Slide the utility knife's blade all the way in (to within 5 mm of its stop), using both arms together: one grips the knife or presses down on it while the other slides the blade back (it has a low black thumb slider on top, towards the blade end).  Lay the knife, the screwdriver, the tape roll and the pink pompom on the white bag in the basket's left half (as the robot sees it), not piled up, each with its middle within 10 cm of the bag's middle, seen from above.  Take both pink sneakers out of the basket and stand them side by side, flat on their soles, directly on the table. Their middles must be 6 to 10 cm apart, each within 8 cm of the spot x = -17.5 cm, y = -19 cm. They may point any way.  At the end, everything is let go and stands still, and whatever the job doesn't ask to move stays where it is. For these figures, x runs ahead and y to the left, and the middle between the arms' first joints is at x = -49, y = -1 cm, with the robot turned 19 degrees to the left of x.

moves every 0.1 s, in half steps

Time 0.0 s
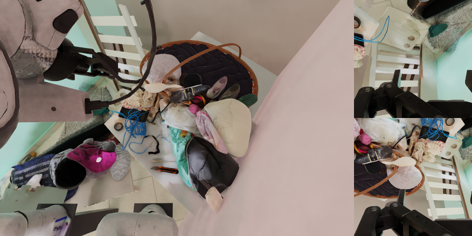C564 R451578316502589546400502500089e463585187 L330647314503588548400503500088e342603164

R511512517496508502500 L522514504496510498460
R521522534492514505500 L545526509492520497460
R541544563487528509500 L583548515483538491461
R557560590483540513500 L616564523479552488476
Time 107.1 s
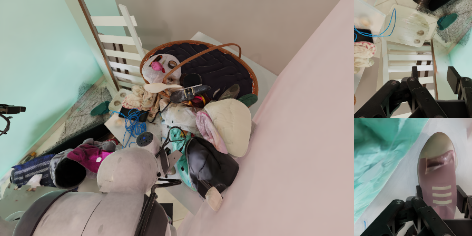C564 R482737294515599492437503422047e470576239 L339646332507588546401500515045e306596186

R497522516
R497518516
R495512516
R495508514
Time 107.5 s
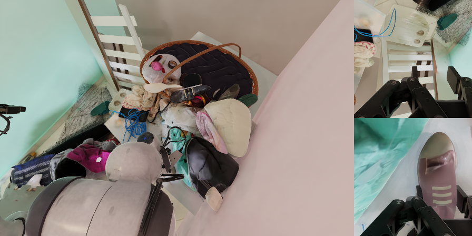C564 R482739294515598492437504422047e472577243 L339646332507588546401500515045e306596186

R495506512
R497504512
R497502512
R497502512
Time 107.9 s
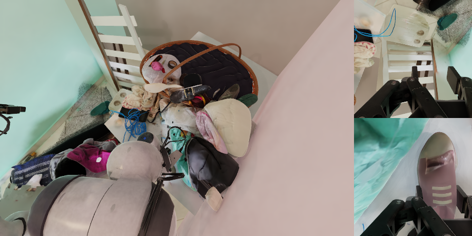C564 R482739295515599493437504422047e472577244 L339646332507588546401500515045e306596186

R497502510
R496504506
R498502504
hold
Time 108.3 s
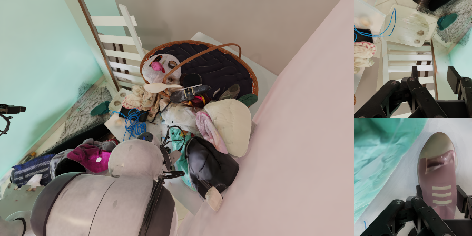C564 R482739296516599494437505423047e472577245 L339646332507588546401500515045e306596186

hold
hold
hold
hold
R500498498500500500514
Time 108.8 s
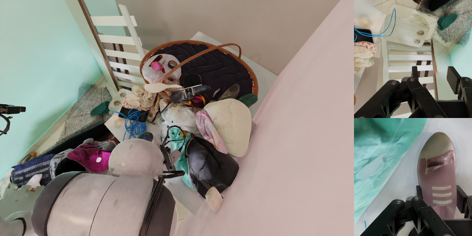C564 R482740296516599494437505423047e472577245 L339646332507588546401500515045e306596186

R500498498500500500514
R500498498500500500514
R500498498500500500509
hold
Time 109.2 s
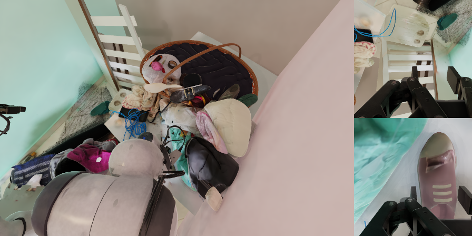C564 R482740296516599494437505423061e472577245 L339646332507588546401500515045e306596186

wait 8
R496478502
R492456505
R489428509
R487404511
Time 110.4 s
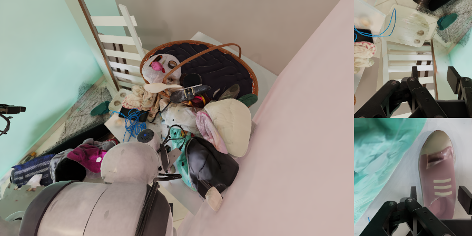C564 R481736298514599492435503424061e470576240 L339646332507588546401500515045e306596186

R485380517500496496506
R486366521498496496506
R493342535494496498506
R496326546492496501500
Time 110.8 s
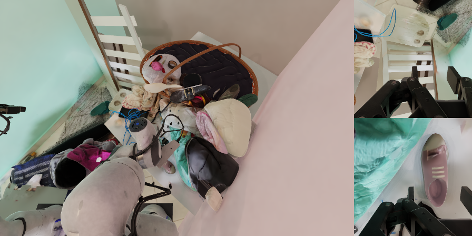C564 R480717301517598490436503423067e465575221 L339646332507588546401500515045e306596186

R505318562490502503500
R512320573490506505500
R525336582498528506500
R535354592505546508500
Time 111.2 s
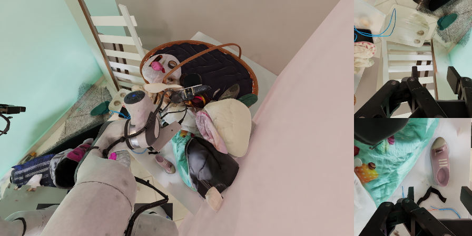C564 R483690311517598488431503428067e464576211 L339646332507588546401500515045e306596186

R550370598510564505500
R562380605512572505500
R571390611512576505500
R575398616510578505500
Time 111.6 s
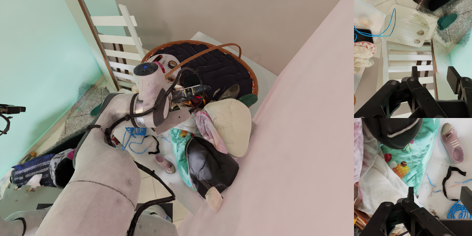C564 R491670324513599494411509456067e465576214 L339646332507588546401500515045e306596186

R584410618509578507500
R592420617509580507500
R605434614509580507500
R615444609511580507500
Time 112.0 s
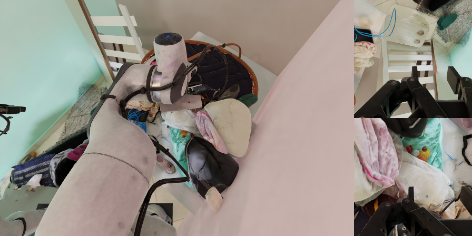C564 R505656338510599498401510494067e468575225 L339646332507588546401500515045e306596186

R626458602511578507500
R634466598510578505500
R646480591510578505500
R654490590512578505500
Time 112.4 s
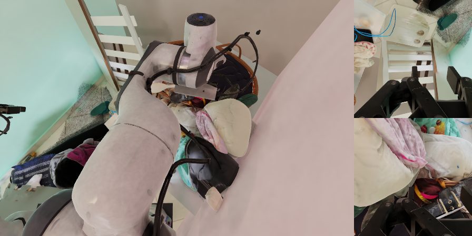C564 R524650350510599503406508532067e473576237 L339646332507588546401500515045e306596186

R661500588512578505500
R668506589514578505500
R655520588514574505500
R643534587514570503500
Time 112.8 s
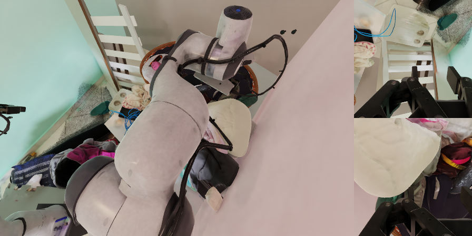C564 R544649357510599507422503562067e480578247 L339646332507588546401500515045e306596186

R625556586506548506500
R613574583499528508500
R594582579495514508500
R580586570493508509500
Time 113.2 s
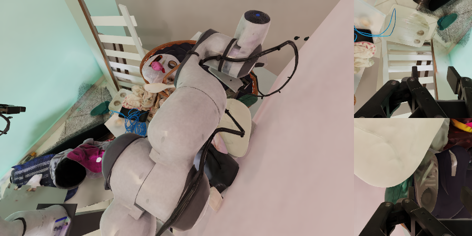C564 R560656366509599509435500576067e489585260 L339646332507588546401500515045e306596186

R559574558493504509500
R544558545492502507500
R531534532494500504500
R520518521
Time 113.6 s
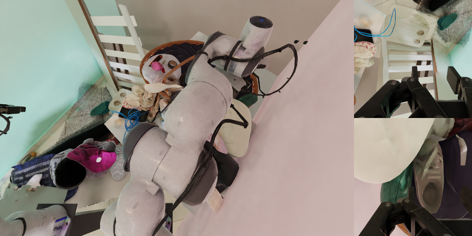C564 R566666372507600506437500577067e495592269 L339646332507588546401500515045e306596186

R513510513
R509508509
R509510507
R509512507
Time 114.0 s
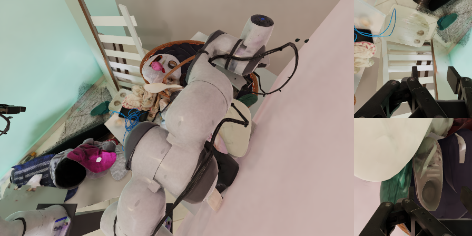C564 R567665373506600505437500577067e495593271 L339646332507588546401500515045e306596186

R509514507
R509512507
R507508508
R502502504
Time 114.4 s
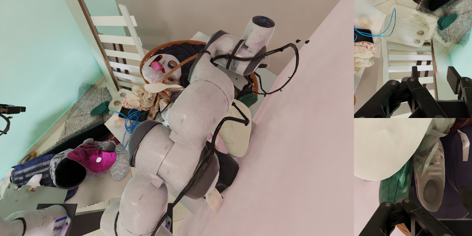C564 R568667374505600504436500577067e497595272 L339646332507588546401500515045e306596186

hold
R496494498
R496494496
R496496496
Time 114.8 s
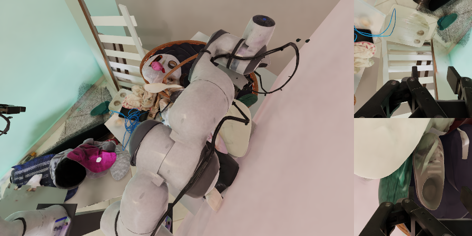C564 R569667375506600505436500577067e497596273 L339646332507588546401500515045e306596186

R496498496
R496498496
R496498496
R496498496
R498498494
R498498494
R498498494
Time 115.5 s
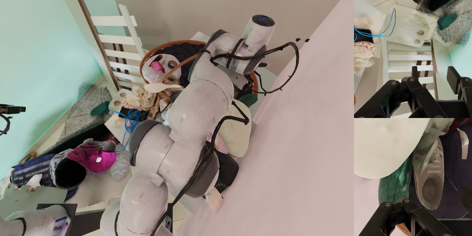C564 R568667375506600504436500577067e497596273 L339646332507588546401500515045e306596186

R496500496
R496500496
R496502496
R498502498
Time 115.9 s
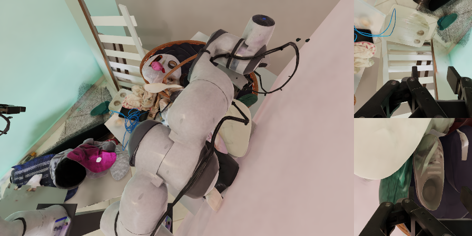C564 R568667374506600504436500577067e496595273 L339646332507588546401500515045e306596186

hold
hold
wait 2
R502518502500500502500
R504536500498500502500
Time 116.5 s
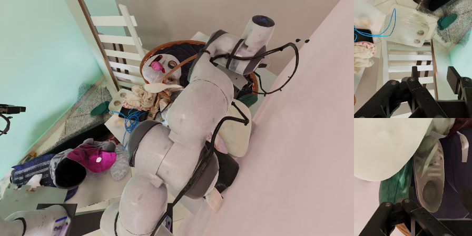C564 R568667373505600504436500577067e496595272 L339646332507588546401500515045e306596186

R504536502
R508540503498500502500
R513540507
R515538509500500502500
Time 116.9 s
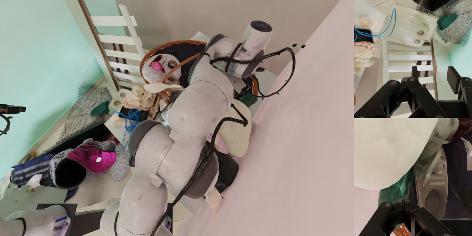C564 R567671372503600502436500577067e496595272 L339646332507588546401500515045e306596186

R515538511
R517536513
R517534513
R517530513
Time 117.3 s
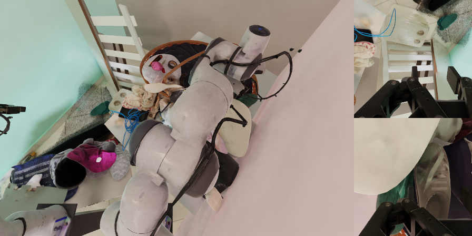C564 R567675372503600502437500577067e497596273 L339646332507588546401500515045e306596186

R517530511
R517530511
R517526511
R515520511
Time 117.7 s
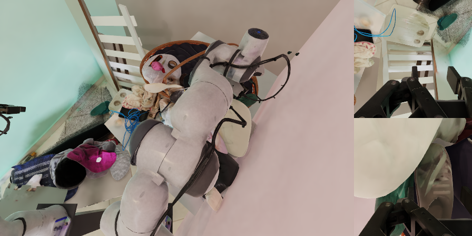C564 R567678372503600502437500577067e497596273 L339646332507588546401500515045e306596186

R515516513
R515512513
R515512513
R517512513
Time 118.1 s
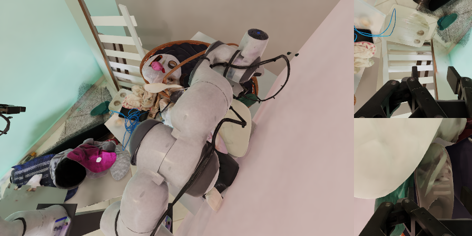C564 R567679372503600502437500577067e497596274 L339646332507588546401500515045e306596186

R515510511
R513508509
R509502509
R505498508
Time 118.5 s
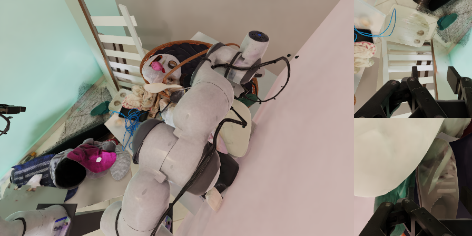C564 R569680373503600502436500577067e498597274 L339646332507588546401500515045e306596186

R500496506
R498496502
R496498500
R496498498
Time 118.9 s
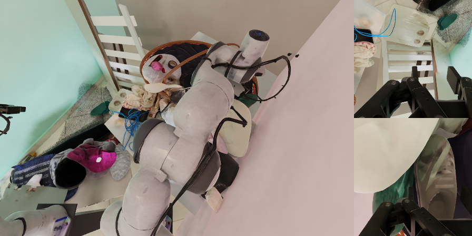C564 R569680374503600503436500577067e498598275 L339646332507588546401500515045e306596186

R496500496
R498500494
R498500494
R498500496
